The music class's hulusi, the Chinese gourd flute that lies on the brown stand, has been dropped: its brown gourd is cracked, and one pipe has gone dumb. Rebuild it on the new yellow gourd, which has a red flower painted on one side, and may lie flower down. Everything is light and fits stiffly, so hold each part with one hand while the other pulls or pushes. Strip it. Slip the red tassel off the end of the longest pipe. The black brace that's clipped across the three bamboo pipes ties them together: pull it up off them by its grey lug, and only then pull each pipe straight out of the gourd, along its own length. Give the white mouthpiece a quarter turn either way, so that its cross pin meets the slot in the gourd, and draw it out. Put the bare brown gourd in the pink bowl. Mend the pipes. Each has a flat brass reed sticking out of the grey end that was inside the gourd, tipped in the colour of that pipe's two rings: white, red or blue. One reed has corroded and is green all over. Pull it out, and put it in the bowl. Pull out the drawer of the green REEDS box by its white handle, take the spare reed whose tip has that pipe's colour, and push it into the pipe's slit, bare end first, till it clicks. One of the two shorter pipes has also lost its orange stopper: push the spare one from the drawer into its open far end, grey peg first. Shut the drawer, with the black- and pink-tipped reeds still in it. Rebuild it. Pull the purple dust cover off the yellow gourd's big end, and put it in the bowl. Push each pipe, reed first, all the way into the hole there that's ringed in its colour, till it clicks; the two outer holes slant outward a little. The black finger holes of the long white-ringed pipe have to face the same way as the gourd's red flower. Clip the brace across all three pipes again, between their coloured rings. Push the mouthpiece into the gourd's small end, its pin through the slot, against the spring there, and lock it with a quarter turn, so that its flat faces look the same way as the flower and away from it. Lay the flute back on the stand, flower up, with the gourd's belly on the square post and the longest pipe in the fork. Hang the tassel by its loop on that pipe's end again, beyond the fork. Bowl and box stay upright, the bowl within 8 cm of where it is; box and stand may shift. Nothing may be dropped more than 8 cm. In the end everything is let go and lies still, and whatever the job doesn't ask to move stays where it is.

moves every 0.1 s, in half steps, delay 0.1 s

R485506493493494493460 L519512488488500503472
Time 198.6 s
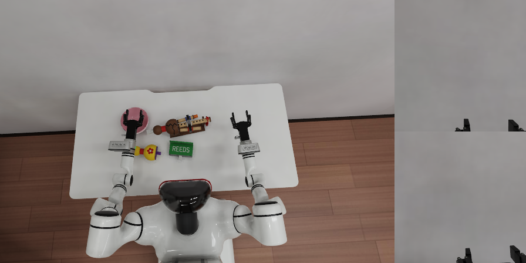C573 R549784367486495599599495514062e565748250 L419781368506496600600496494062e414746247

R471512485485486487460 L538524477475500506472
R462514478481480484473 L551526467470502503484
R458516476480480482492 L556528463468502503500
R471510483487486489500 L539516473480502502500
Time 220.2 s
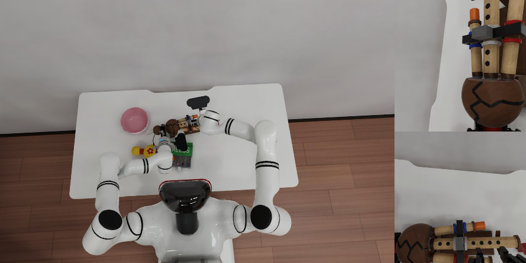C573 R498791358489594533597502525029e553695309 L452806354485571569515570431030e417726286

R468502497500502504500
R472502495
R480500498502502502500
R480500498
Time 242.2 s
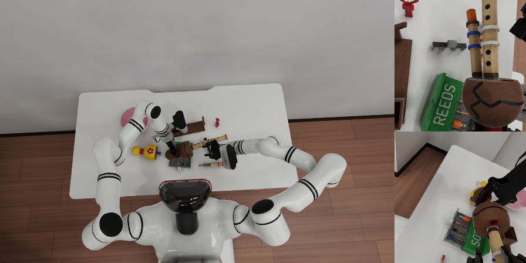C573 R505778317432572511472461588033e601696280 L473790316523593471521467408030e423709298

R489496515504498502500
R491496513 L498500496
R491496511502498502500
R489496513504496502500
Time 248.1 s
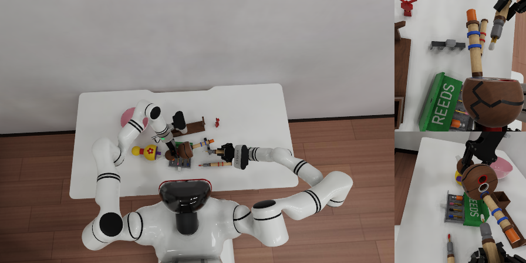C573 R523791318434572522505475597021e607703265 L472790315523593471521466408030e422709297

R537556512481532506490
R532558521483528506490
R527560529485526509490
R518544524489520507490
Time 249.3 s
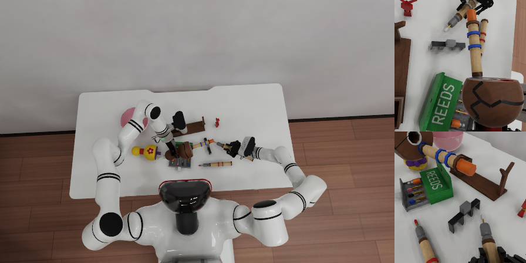C573 R535818331437571531543499590021e595725266 L472790315523593471521466408030e422709297

R499516506498502502490
R498512502
R498514500
R496514500
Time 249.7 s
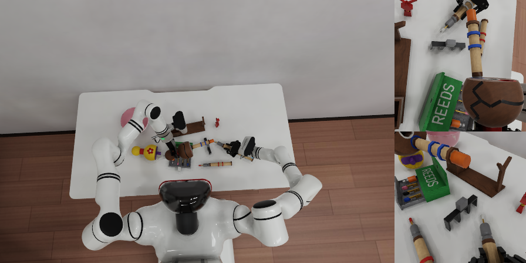C573 R535821332437571532544500590021e593727267 L472790315523593471521466408030e422709297

R496514502
R498510500
R498504500
hold
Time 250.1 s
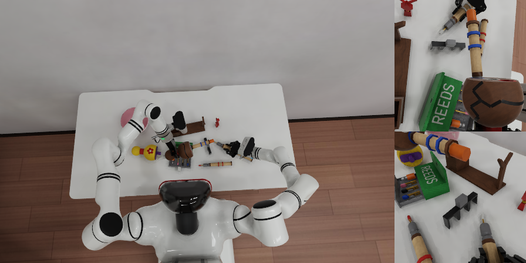C573 R535824332437571532544500590021e591729267 L472790315523593471521466408030e422709297

R498502498500500500514
R498502498500500500514
R498502498500500500511
hold
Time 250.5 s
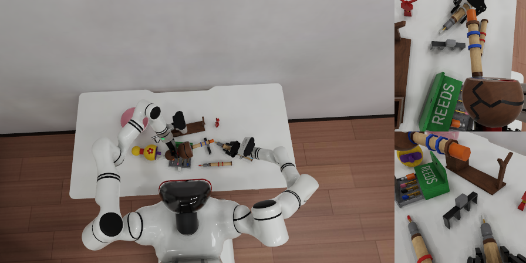C573 R535824332437571532545500590032e591729267 L472790315523593471521466408030e422709297

hold
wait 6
R509490495
R519480492
R527476490
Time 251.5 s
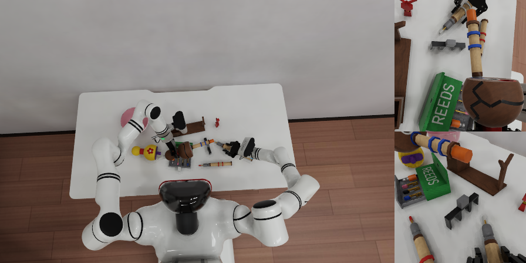C573 R536822331436570532544500590033e592728266 L472790315523593471521466408030e422709297

R525474488
R506450480502490500500
R490428477506482501500
R464420473510472501500
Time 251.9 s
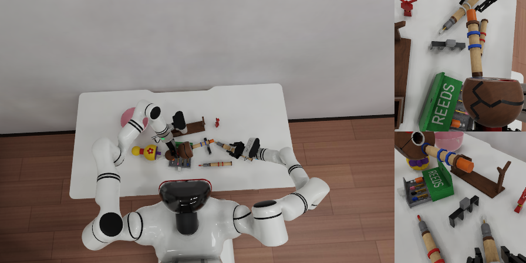C573 R538814328435570530541499591033e598722264 L472790315523593471521466408030e422709297

R449424469512466499500
R439430470514464499500
R443436471516466500500
R444442473518466500500
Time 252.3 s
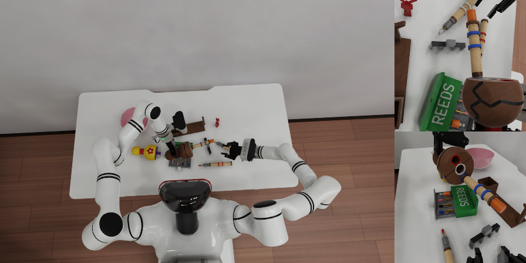C573 R528799322429568520518490598033e603714265 L472790315523593471521466408030e422709297

R444446477518466498500
R441450482518466498500
R443454489518466500500
R449468503516470500500
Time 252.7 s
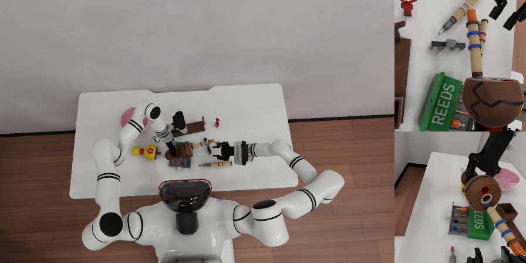C573 R516788318426566511494476597033e603709269 L472790315523593471521466408030e422709297

R458482514514476497500
R466488517512482497500
R479494510506488499500
R485498511504492500500
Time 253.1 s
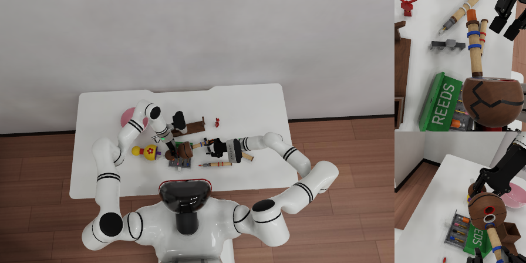C573 R508784320425566506479467592033e600709277 L472790315523593471521466408030e422709297

R487500513504492498500
R487498513504494498500
R489498511504494498500
R491500509504494498500
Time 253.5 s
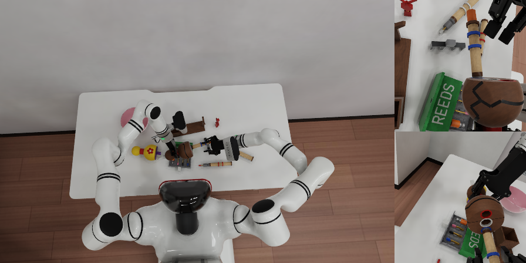C573 R505784322425566504474464590033e597709280 L472790315523593471521466408030e422709297

R491500511504494500500
R491502509502494500500
R491498509
R495498506
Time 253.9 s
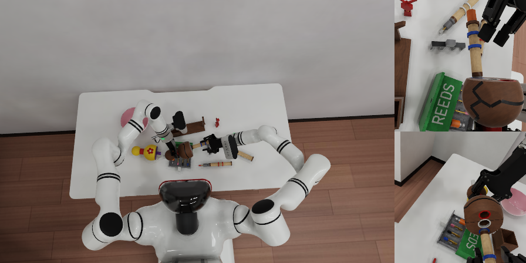C573 R503784324425566503470462588033e595710283 L472790315523593471521466408030e422709297

hold
hold
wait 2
R488508501
R478518502
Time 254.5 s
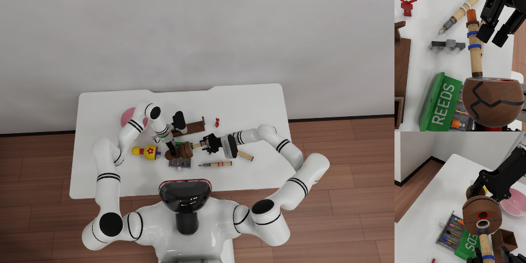C573 R502784325425566503470462588033e594710284 L472790315523593471521466408030e422709297

R474524500498498498500
R474526500
R474526502
R476528500
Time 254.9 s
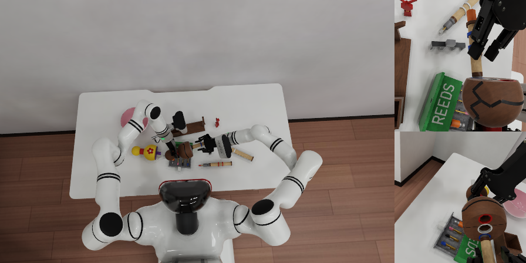C573 R497788325425567502469463588033e590713286 L472790315523593471521466408030e422709297

R486516501
R496506500
R502502502500500500467
R502502500500500500467
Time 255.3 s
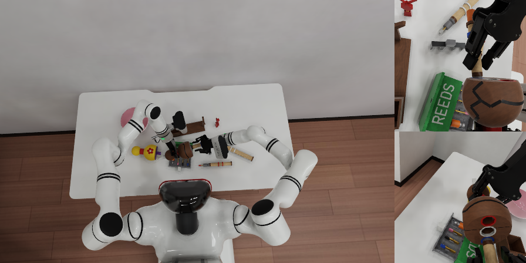C573 R494791325426567502469463588027e588715287 L472790315523593471521466408030e422709297

R500500500500500500481
R500500500500500500485
R500500500500500500485
R500500500500500500485
R510500503
R522500506
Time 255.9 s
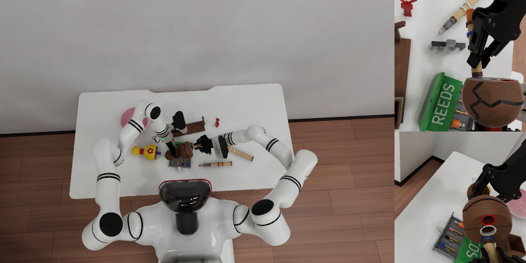C573 R494791325425567501469463588016e588715287 L473790315523593471521466408030e422709297

R535498511
R545500516 L496500500
R545502516
R539502514
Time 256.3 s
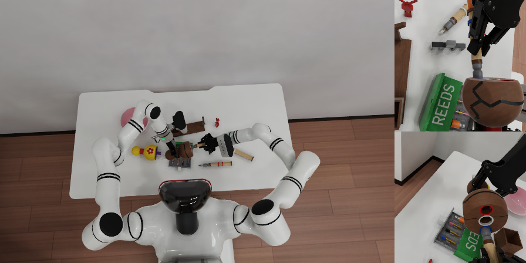C573 R500791327425567501468463587016e589715286 L473790315523593471521466408030e422709297

R531500511
R519498508
R516498505
R516498505
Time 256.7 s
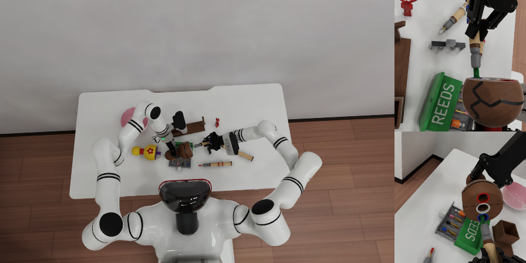C573 R506791329426567501469463588016e590714285 L472790315523593471521466408030e422709297

R517500508
R518500506
R518500506
R516500505
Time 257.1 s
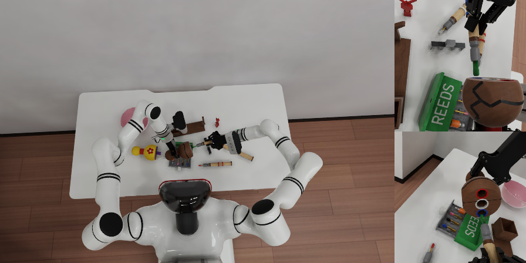C573 R508791329426567501468463587016e591714285 L473790315523593471521466408030e422709297

R512498505
R506498503
hold
hold
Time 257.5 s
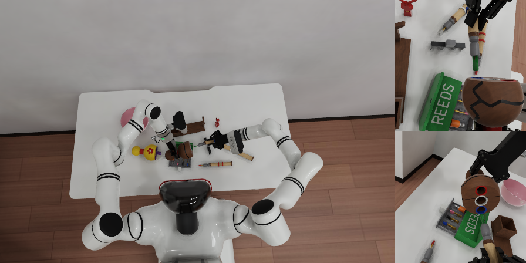C573 R510790330426567501469463588016e591714285 L473790315523593471521466408030e422709297

hold
R515510507496512500490
R529520513492522497490
R539528516488530497490
R543532516488532497490
R547536516488534497490
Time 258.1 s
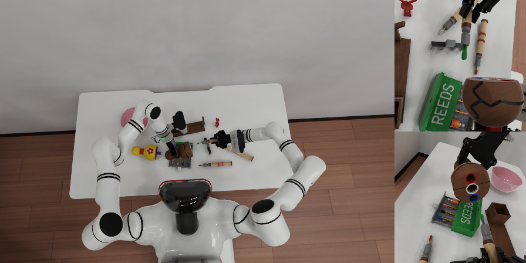C573 R516794333427568510484470594016e593715281 L473790315523593471521466408030e422709297

R545534516486534499490
R543534516486534501490
R544534518488534501490
R545536516488534501490
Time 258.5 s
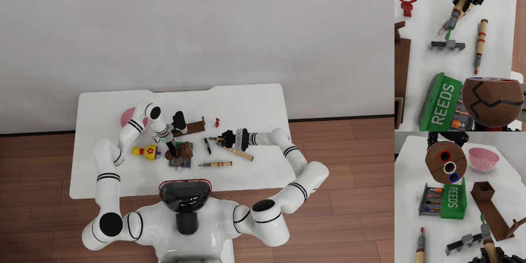C573 R525801337432570521508479597016e596717276 L473790315523593471521466408030e422709297

R545536516488534503490
R543536516490534503490
R543534518490536503490
R543532518489536505490
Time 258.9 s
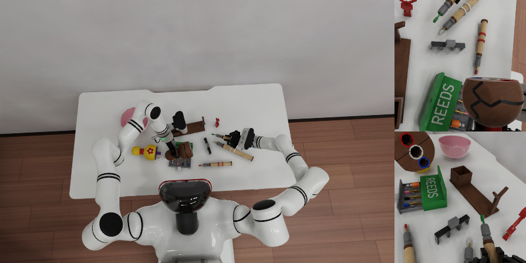C573 R535808341437571532533487594016e596720272 L473790315523593471521466408030e422709297

R544534518491536507490
R544534518491536507490
R539532516491532507490
R525520512495520506490
